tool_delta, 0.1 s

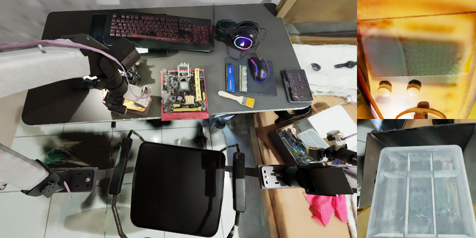R 704 712 84, -25 81 53, 92 2 40, 92. L -189 501 224, -2 100 -2, -25 -2 -97, 74. Camera 547, 1 96 29, 100 -1 0

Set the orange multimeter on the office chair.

R505500494502501502460 L503500502501500501460
